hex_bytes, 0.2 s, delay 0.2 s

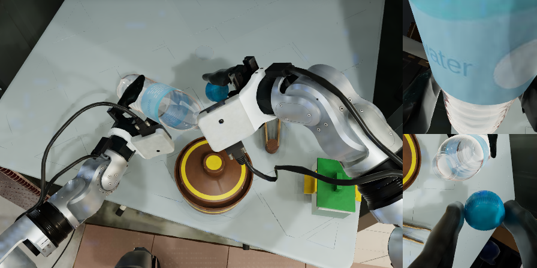R 25 430 277, -56 67 49, -45 -74 50, 32. L -91 559 346, 41 5 91, 39 89 -23, 62. Camera 681, 0 90 44, 100 0 0

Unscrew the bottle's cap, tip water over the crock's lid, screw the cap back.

8087F8821800800800FF57F380282E7E37E6794B40
